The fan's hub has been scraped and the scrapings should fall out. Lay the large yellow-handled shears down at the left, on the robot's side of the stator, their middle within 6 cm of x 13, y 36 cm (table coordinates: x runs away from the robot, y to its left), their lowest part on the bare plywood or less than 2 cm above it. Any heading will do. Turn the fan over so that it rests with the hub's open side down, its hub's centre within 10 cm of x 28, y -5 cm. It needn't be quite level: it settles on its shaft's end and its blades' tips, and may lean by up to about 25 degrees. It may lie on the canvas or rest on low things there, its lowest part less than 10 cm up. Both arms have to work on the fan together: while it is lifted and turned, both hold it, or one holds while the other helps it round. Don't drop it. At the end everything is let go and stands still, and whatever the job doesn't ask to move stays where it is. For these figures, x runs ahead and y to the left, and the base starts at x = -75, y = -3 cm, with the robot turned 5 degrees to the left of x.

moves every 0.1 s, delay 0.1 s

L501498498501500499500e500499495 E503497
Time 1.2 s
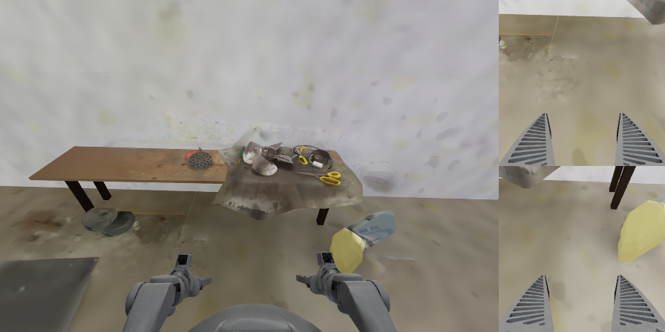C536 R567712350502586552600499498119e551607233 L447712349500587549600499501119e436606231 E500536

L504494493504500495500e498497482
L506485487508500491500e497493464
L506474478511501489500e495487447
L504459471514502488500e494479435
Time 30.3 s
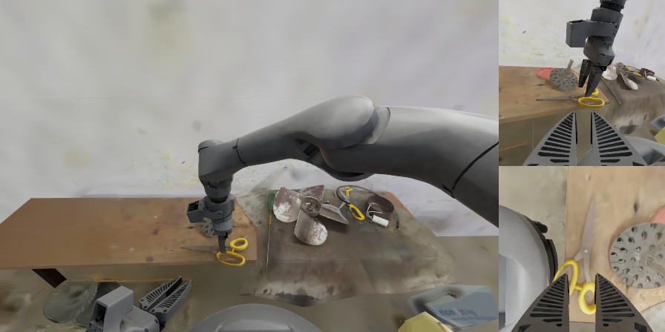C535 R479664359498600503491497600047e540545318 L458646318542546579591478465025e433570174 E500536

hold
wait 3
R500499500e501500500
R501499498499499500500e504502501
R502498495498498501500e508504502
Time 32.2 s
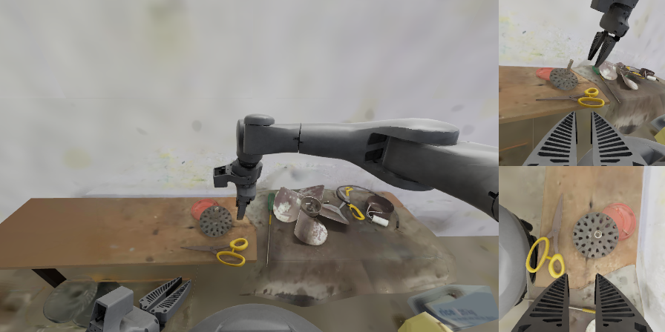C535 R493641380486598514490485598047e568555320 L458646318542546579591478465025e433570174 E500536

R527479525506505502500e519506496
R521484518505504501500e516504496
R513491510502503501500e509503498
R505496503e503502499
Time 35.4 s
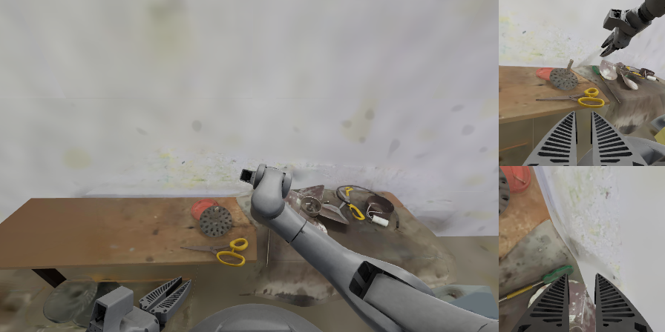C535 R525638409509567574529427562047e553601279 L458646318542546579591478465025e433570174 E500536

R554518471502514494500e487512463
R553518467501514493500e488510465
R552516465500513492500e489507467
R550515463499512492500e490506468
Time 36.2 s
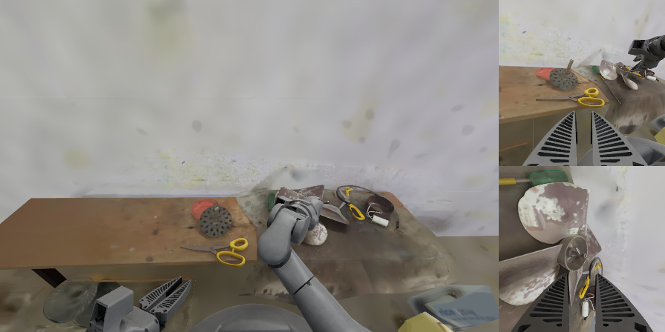C535 R570645383552556565530417548047e545607254 L458646318542546579591478465025e433570174 E500536

R523504476499505495500e495500485
R516503482499504496500e496500489
R509501490500502497500e497500494
R503501496e499500498
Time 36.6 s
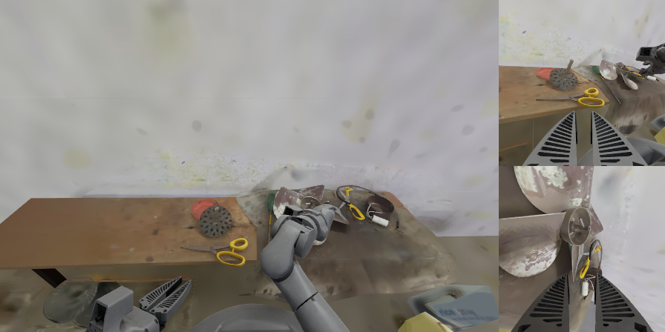C535 R577646376558553561527416547047e544607249 L458646318542546579591478465025e433570174 E500536

hold
hold
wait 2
L502501503500500498500e499504502
L510504512500499494500e499514509
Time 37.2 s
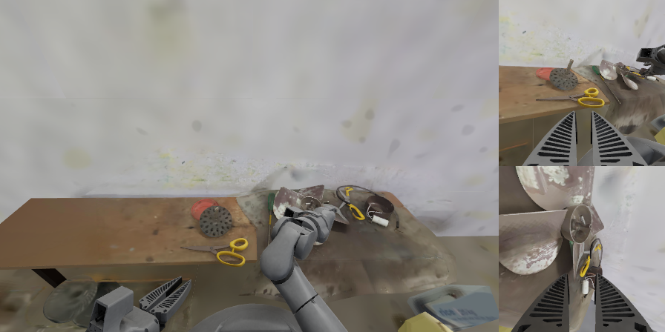C535 R578646376559553561527416547047e543607248 L458646318542545579591478465025e433572175 E500536

L522509525500498488500e499527519
L534513538500497483500e498539531
L546514549499498480500e498547542
L558513556498500478500e498551554
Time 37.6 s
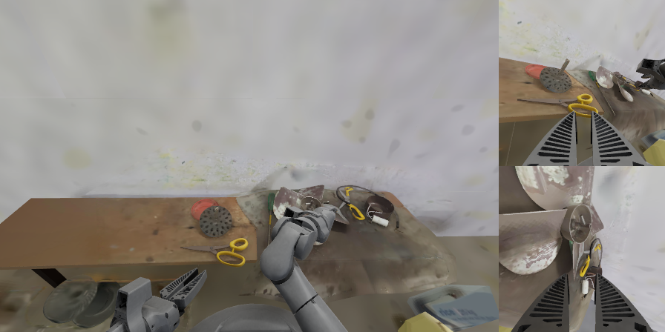C535 R578646376559553561527416547047e543607248 L472651331549536579584457468025e433584186 E500536

L569510560497503478500e498550565
L576508559496506479500e498546573
L580504556495509481500e498539579
L579502551494510485500e499530582
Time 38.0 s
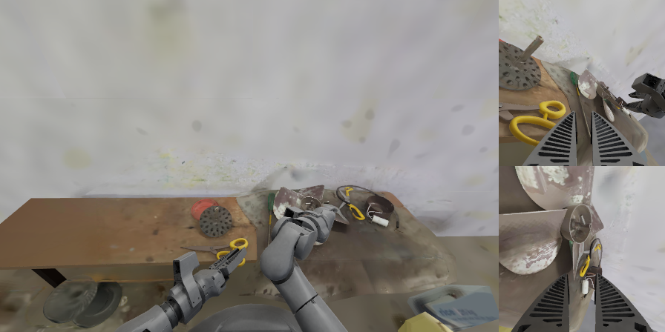C535 R578646376559553561527416547047e543607248 L504655351564523573563431466025e432601212 E500536

L573500544493511489500e499520580
L564501536493511492500e499512576
L552501529494511496500e500505568
L539502523495509498500e500500557
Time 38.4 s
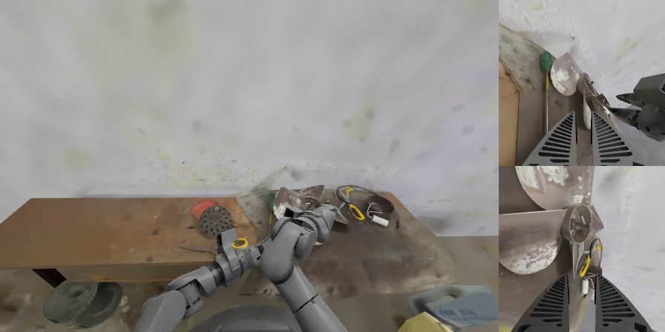C535 R578646376559553561527416547047e543607248 L529656363577521561549420466025e432608237 E500536

L527500518496506499500e500497543
L514501511498504501500e499497526
L505500506e499498511
L501500502
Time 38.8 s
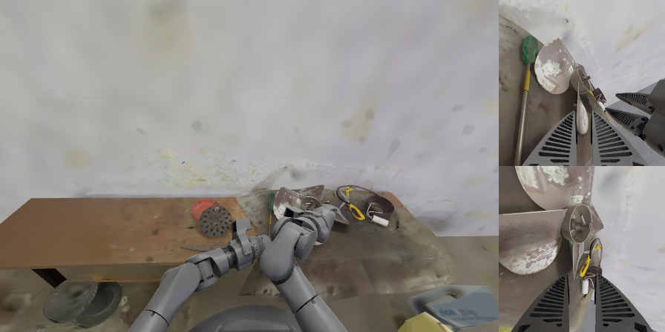C535 R578646376559553561527416547047e543607248 L539657369581523553546418465025e432607252 E500536

hold
hold
hold
R502505502500500500483 L502504501
R504510505500500500483 L504505503499500499500
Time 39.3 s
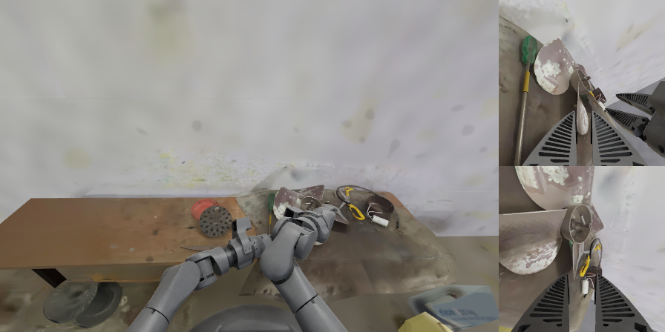C535 R578647376559553561527416547042e543607248 L539657369582523553546418466025e432607253 E500536

R504512507500500500493e489496502 L504504505
R504509509e485495502 L505502506
R500515506 L505503506
R502515506 L505503506
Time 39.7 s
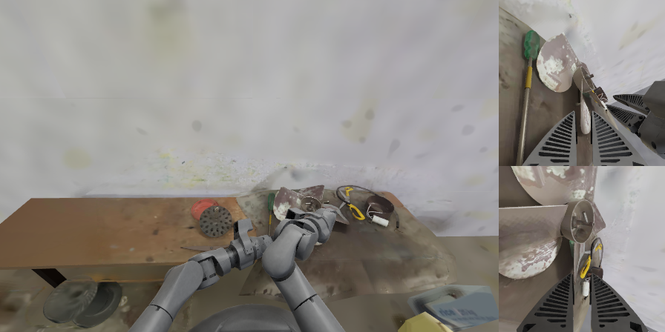C535 R580651378559552561526415546029e541606249 L541660370582523553545417467025e433607255 E500536

R504513507 L505503506
R506509508e492497505 L505503505
R507507509e491496505 L506501506
R501509508 L508500506
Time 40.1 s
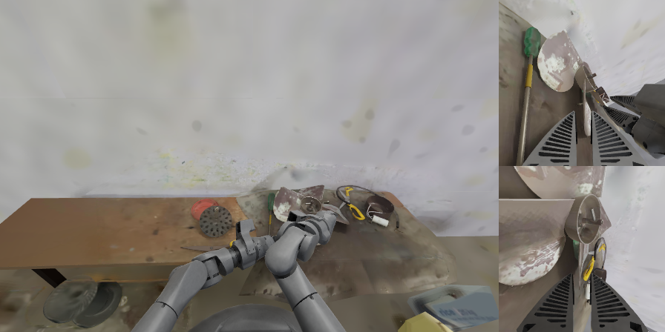C535 R583656381560552561526415546029e540606250 L543663371582524553545417467025e435607258 E500536

R503508507 L508499507
R504504508 L508499506
R505503508 L507498506
R504503508 L506498505
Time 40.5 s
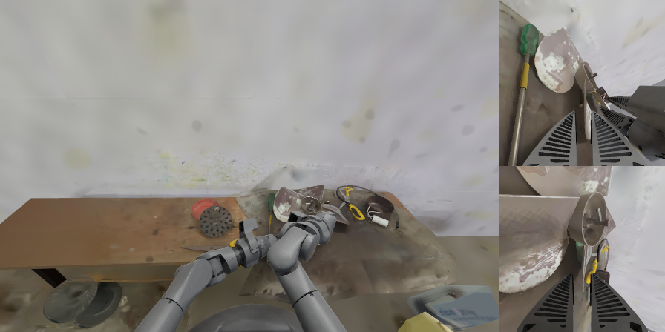C535 R584659382559553561527416547029e539605252 L545663373582524553545417467025e437607260 E500536

R504502508 L506498505
R503502507 L506498505
R503501506 L504498504
R502501506 L504498504
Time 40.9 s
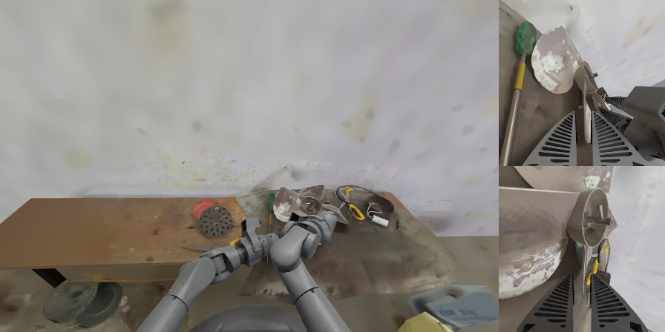C535 R586660384559553561527416547029e540605253 L547664374582523553545417467025e438607262 E500536

R502501506 L505499503
R502501506 L505498503
R502501505 L504498504
R502501505 L504498504
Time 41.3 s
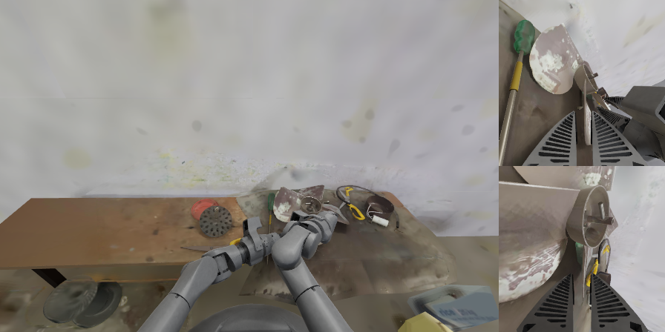C535 R587661385559553561527416547029e540605254 L548664375582523553545417467025e439606263 E500536

R502501505 L504498503
R502500505 L503498503
R502500505 L503498503
R501500505 L503498503
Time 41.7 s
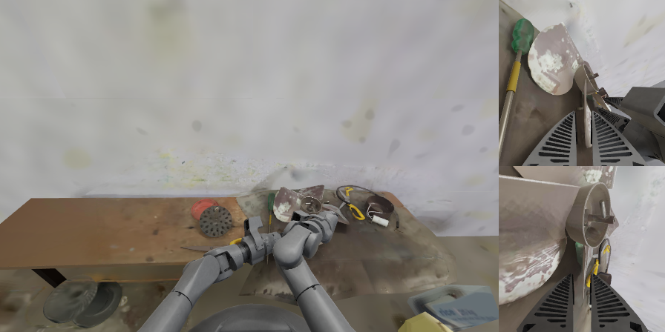C535 R588662386559553561527416547029e540605255 L549664376582523553545417467025e440606265 E500536

R501500505 L504498502
R501500505 L504498502
R501500504 L503498503
R501500504 L503498503
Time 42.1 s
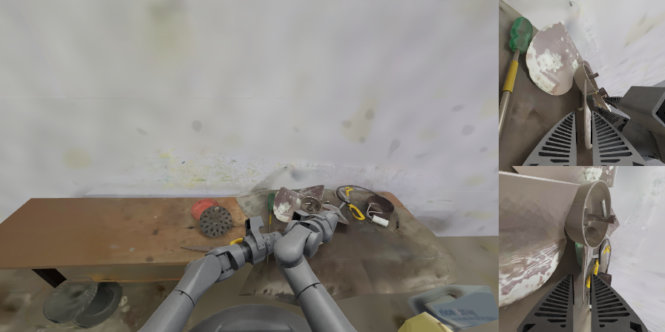C535 R588662386559552561526416547029e541605256 L550665376582523553545417467025e441606265 E500536

R502501505 L503498503
R502501505 L504498503
R501500505 L504498503
R500499504 L503497502
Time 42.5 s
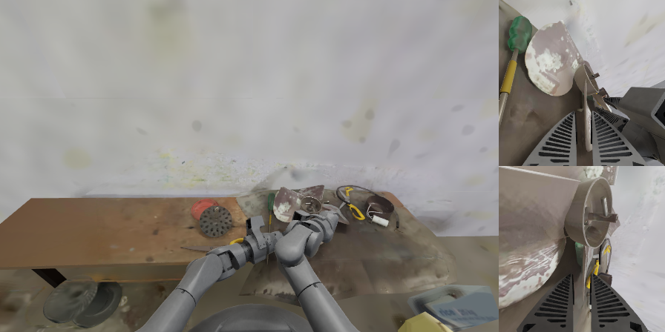C535 R589663387559552561526416547029e541605256 L551665377582523553545417467025e441606266 E500536

R500499503 L501497501
R500499503 L501497501
R500499503 L501497501
R500499503 L501498501
L501498501
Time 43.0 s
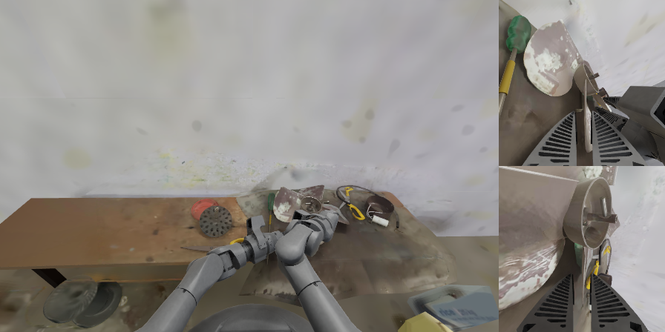C535 R589663388559553561527416547029e541605257 L551664377582523553545417467025e442606267 E500536

hold
hold
hold
R500500500501500500471 L500500500500499500474
R500500500501500500471 L500500500500499500474
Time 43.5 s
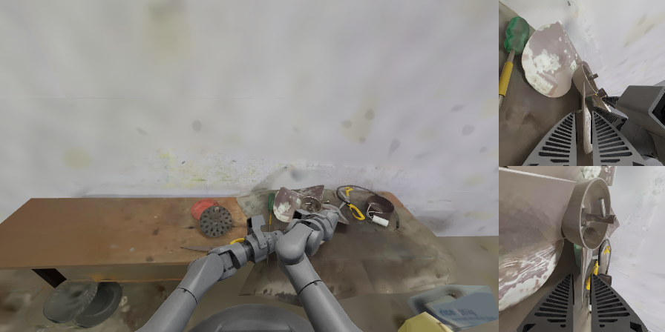C535 R589663388559552562527416546020e541605257 L551664377582523553545417466016e442606267 E500536

R499501499500500500490 L500501500500499500493
hold
hold
hold
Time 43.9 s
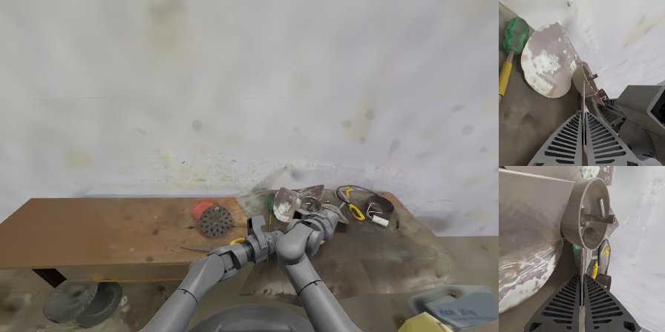C535 R589663388559552562527415546004e541605257 L552664377581522554545417466003e442606266 E500536

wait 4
R500495498 L499494499
R500489496 L499489498501500500497
R499487497501500500496 L499487498
R499487498502501501496 L499486499501500501497
R499486497503501501496 L499485498502501501497
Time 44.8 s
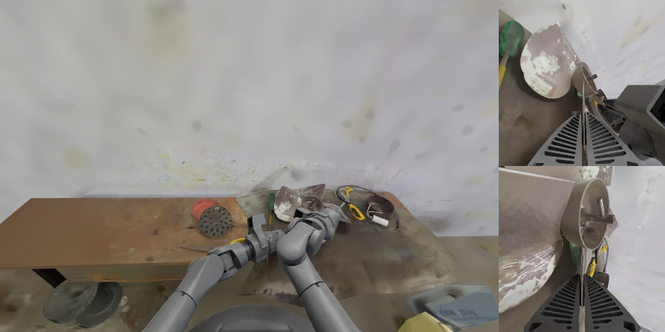C535 R589659387559552562527415546004e541605255 L552661377581523554546418465004e441607264 E500536

R499488498 L499488499
R500490498503500502496 L500489499503500502497
R501489498505500504496 L501486499505500504497
R502492498508500507496 L502486499507501506497
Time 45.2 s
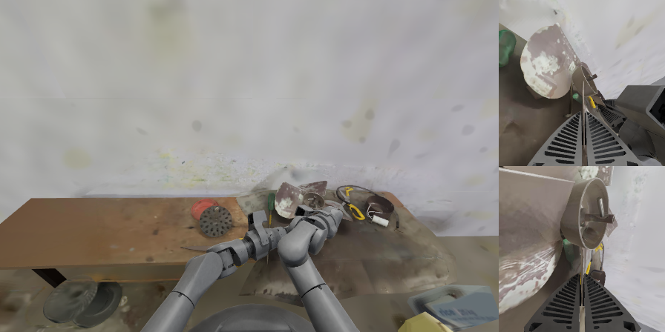C535 R590654386558551564531414541004e542606252 L552655376581523554548422461004e440607261 E500536

R502495499510500508496 L502487499509501507497
R502495499511500508496e500501480 L503487499511500509497
R503495500511500509496 L504486499512500510497
R503495500512501510496 L504486499511501509497
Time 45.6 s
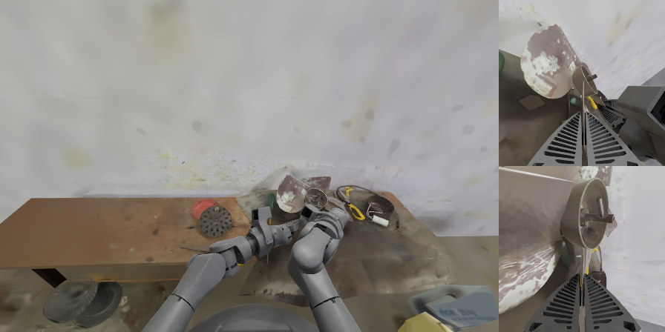C535 R591654386553549570541414530004e543607246 L553651376579525557556433452004e439607259 E500536

R502494500512501509497 L503486500511501509497
R502494501511501509497 L504486500511501509497
R502494502511501509497 L504486501511501509497
R501494503511501509497e504501488 L503486502511501509497
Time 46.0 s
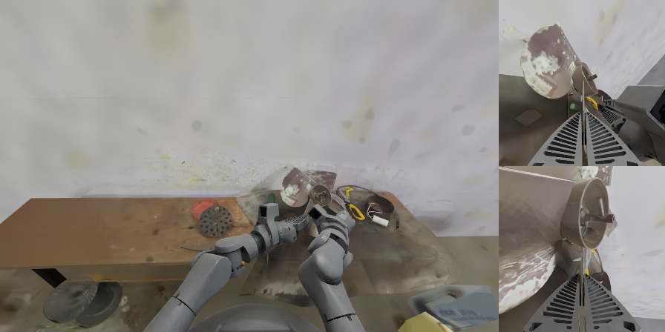C535 R592653386547545576553417516004e542607240 L555647376576527560564449442004e438607259 E500536

R501494504511501509496e505501490 L504485503511502510497
R501493506512501510496 L504485505511502510497
R501493506512501510496 L504485505511502510497
R500494506511502510496 L504485505511502511497
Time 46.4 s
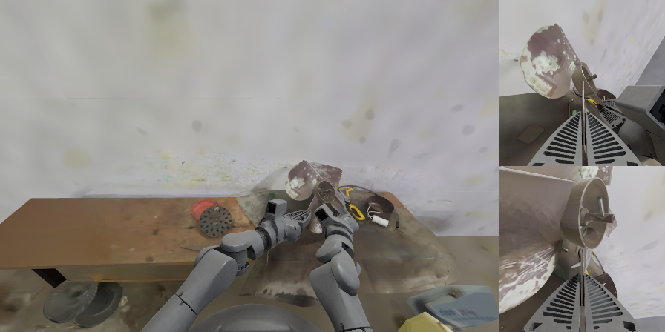C535 R592653388542540582565424503004e543607236 L556642377573529562568468434004e436607261 E500536

R499494507511502510496 L503485505511502511497
R499494507512502510496e506502496 L503486505511502511497
R499495506511501510496e510503496 L504487504511502510497
R499493507511501510496 L504486504511502510497
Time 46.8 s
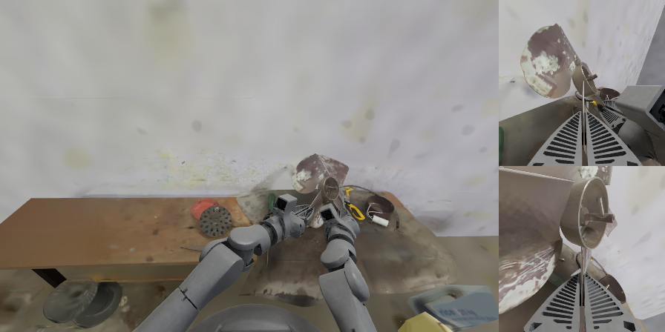C535 R593652390539533586576436490004e542606235 L558638378570530565570489429004e435605264 E500536

R498493508511501510497 L504486504511502511497
R497493508511501511497 L503486504510501511497
R497493508511501511497e507502501 L503486504510501511497
R497492508511502511497e509503501 L503486503510502512497
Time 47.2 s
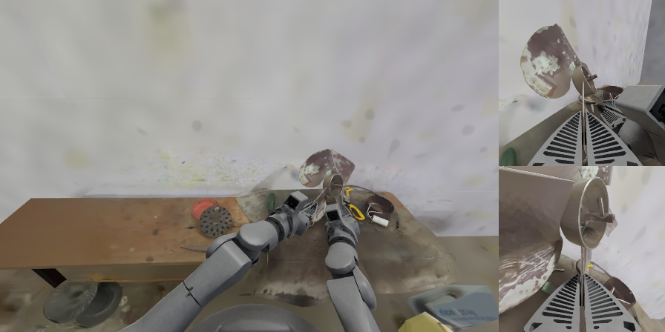C535 R592650393536526589585450480004e543607235 L560633379567531568568511428004e435604269 E500536

R497491508511501510497 L503486503511502512497
R496490509511501510497 L503485503511502511497
R495490509511501511497 L502485503510501511497
R494490509511502512497 L502485503510501512497
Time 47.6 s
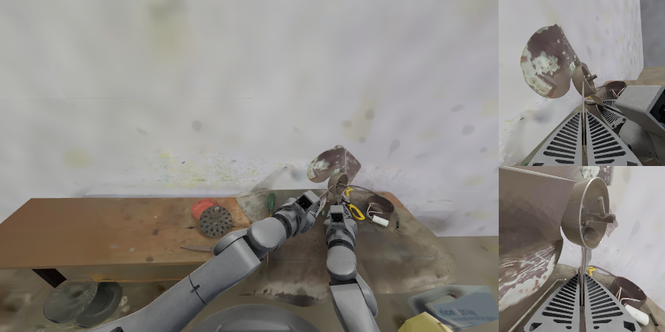C535 R591649395535518592591470472004e545607236 L561628380563532571562535429004e435601275 E500536

R495489508511502512497e504502506 L503484503510502512497
R494488508511502512497e506502506 L502484503510502512497
R494488509510501511496 L502485503510501512497
R494488509510502511496 L501485503509501512497
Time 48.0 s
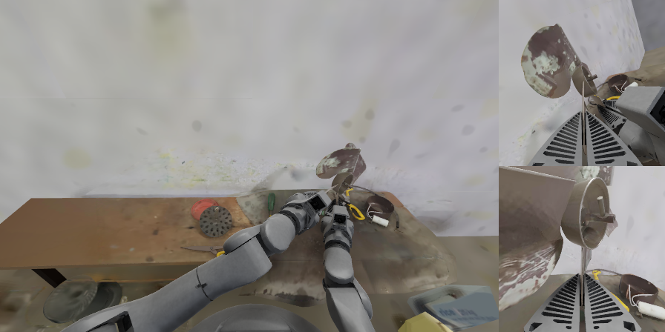C535 R589648397535513593593488467004e545607238 L563624379560533573553552433004e436599281 E500536

R494487509511502512496 L502485504509502512497
R494487509511502512496e502501511 L502485503510502511497
R494487509511502512497e504501510 L502485503510502511497
R494486508510502511497 L501486503509502512497
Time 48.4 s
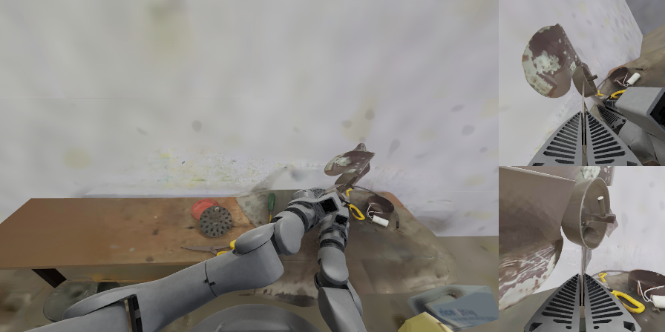C535 R587645399536507593593509463004e543607241 L564620379556533576542568439004e439595288 E500536

R495485508510502511497 L501485502510502512497
R494485507510502511497 L501486502510502511497
R494485507510503511496 L501486501509502511497
R494485506510502512496e501500511 L501486501509502511497
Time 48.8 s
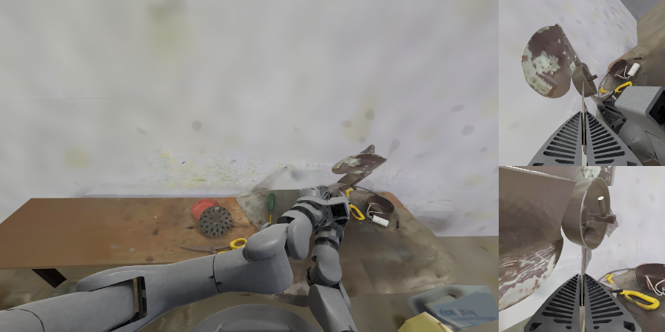C535 R584642401539501592589527463004e542607245 L565616379554533578527581448004e441589296 E500536

R494484507511502512497e504501510 L502486501509501511497
R496483506510502510497 L502486500509501511497
R496483506509502510496 L502485501509501511497
R494485505509502511497 L501487501509501511497
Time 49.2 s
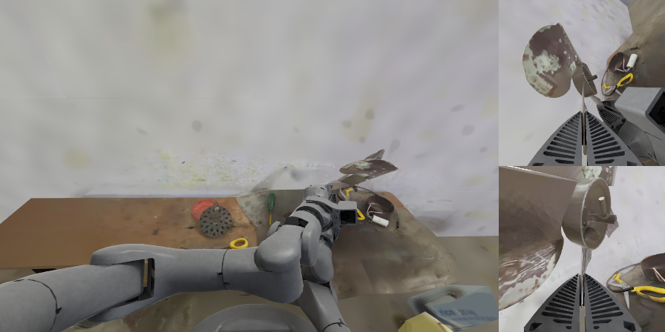C535 R582638402542496591581546465004e541606249 L567613377551532580512590457003e446582303 E500536

R494486504509502511497 L501487501508501511497e514484513
R494485504509502511497e501499506 L501486500508501511497e515484512
R494484503508502511497e503501504 L501487499508501511497
R497483503508501510496 L502487499508501511497
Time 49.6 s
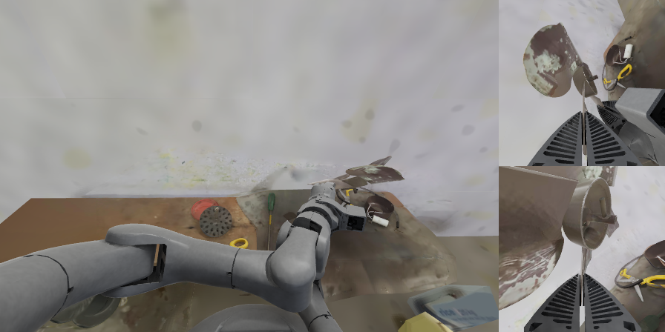C535 R579635403545494589571563468004e538605252 L568610375548531582495594467003e452576308 E500536

R497483503508501511496 L503486500508501510497
R495485503508502511496 L502489499508501510497
R494485502508502511496 L501489498508500510497
R494484502508501511496e503500504 L501489498507500510497e513494501
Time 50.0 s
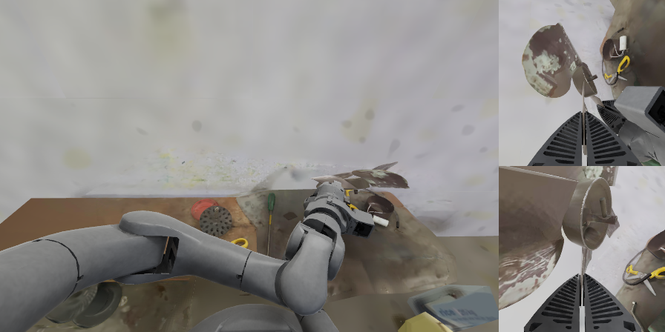C535 R578630403548492587560575474004e536604253 L569606374545530584479595477003e457572311 E500536

R495484501508501511496e506502503 L502490498507501509497
R501484502507501506496 L503491498507501507497
R500487502505501504496 L502491500505500504497
R498490502504500503496 L500493501503499503497e500507496
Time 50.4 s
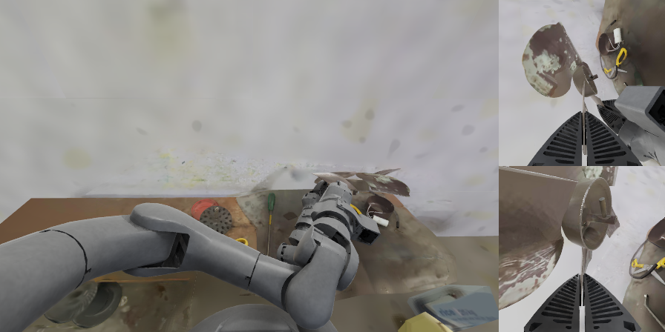C535 R576627404551491586550584480004e537604254 L570604372543528586468594486004e462569311 E500536

R498491501504500503496e507503502 L500494501503500503497e496512493
R498493501503500503496e509504502 L500497499503500502497
R499492502503500501496 L500496500503500502497
R500493501 L501496501
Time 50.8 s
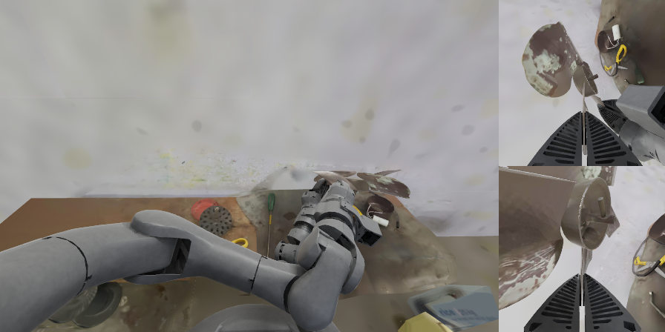C535 R575625404551490585546587483004e538604255 L570603372542527587464593489004e462572310 E500536

R500494501502500502496 L501496501502500502497e493515491
R499493501502500503496 L500495500e491520488
R498494501502500502496e506502502 L499499499502500502497
R497497500502500502496e507502502
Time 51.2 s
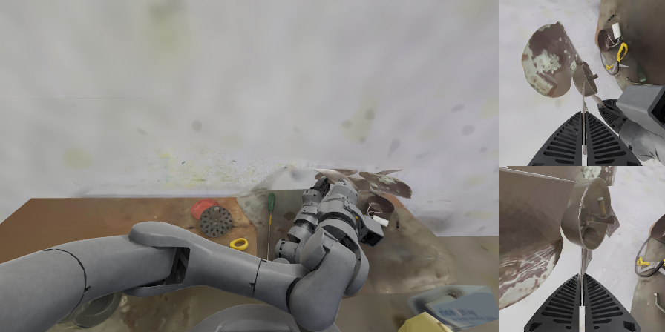C535 R576623404552489585543589484004e538604255 L570602371541526587462592491004e461576307 E500536

R499493501502500501496 L500496500502500502497e496513491
R499492501503500502496 L500496500503500502497e495516488
R498494501503500502496 L500498499
R498495501 L500498500502500502497
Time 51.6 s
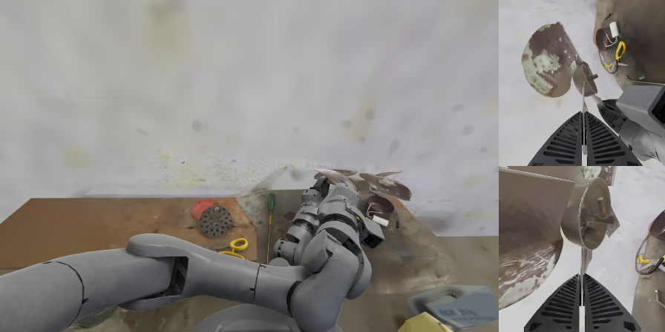C535 R575623403553489584541590486004e539605255 L570602371541526588459591493004e460580305 E500536

R498493502502500502496 L500496501502500502497
R498493501502500502496 L500496500502500502497e497510491
R498494501 L500496501e497511491
R498496501
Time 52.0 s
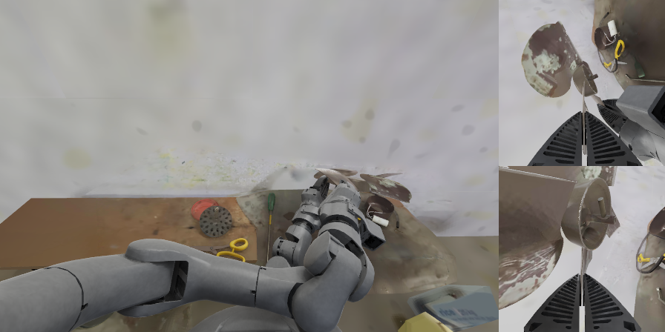C535 R575622403553489584539591487004e539604255 L571602370540525588456590494004e460581303 E500536

R499496501e504502501 L499498501
R499496501e505502501 L499497501
R499495502 L499497501
R499495502 L499497501
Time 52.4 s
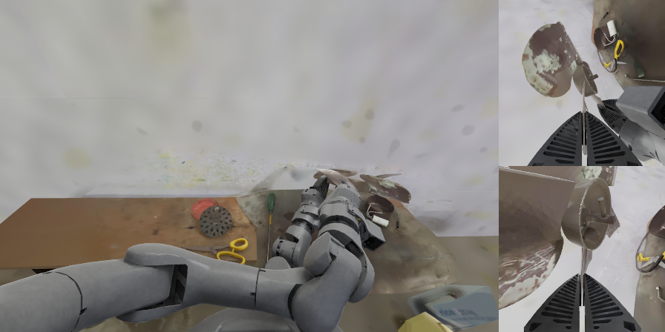C535 R575622403553489584538592488004e539605255 L570602370540525588456590494003e459583302 E500536

R499496501 L499497501
R499497501 L500498501
R500498500
hold
